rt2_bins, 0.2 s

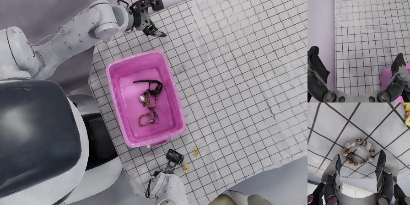R 308 -253 13, 2 2 -100, 71 -71 0, 69. L 458 335 245, 81 4 -59, 5 -100 0, 121. Camera 294 -64 1237, 5 11 -99, 96 -29 2

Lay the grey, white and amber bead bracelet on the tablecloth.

0 128 128 130 128 128 128 106 128 128 128 128 128 128 0
